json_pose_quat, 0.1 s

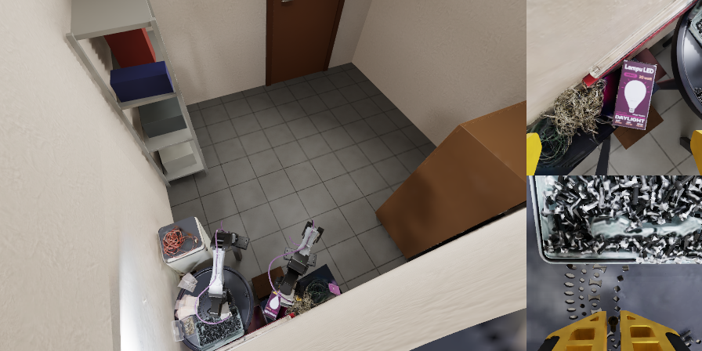R 379 -151 67, 14 12 -98, 59 -81 -1, 4. L 281 172 297, 46 0 -89, -1 -100 0, 93. Camera 448 92 1635, -52 -13 -85, -24 97 0
{"right": {"position": [0.379, -0.151, 0.067], "rotation": [0.034, -0.947, -0.307, -0.084], "gripper": 0.004}, "left": {"position": [0.281, 0.172, 0.297], "rotation": [0.000, 0.971, -0.006, 0.237], "gripper": 0.093}}

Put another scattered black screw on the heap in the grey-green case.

{"right": {"position": [0.413, -0.120, 0.077], "rotation": [0.046, -0.960, -0.237, -0.142], "gripper": 0.000}}
